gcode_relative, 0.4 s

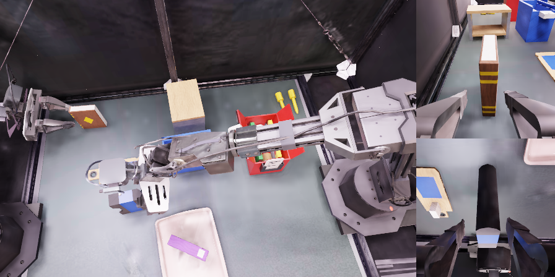R 60 106 108, -5 57 -82, -100 -9 0, 47. L 331 307 58, 0 -94 -34, -100 0 -2, 42. Camera -122 -38 732, 43 -6 -90, -14 -99 0

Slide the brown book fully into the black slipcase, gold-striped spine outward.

T1 G91 G1 X-0.6 Y7.3 Z-9.2 A0.0 B0.0 C0.0 S47.9
T2 G91 G1 X-0.1 Y-8.8 Z-3.1 A0.0 B0.0 C0.0 S42.5
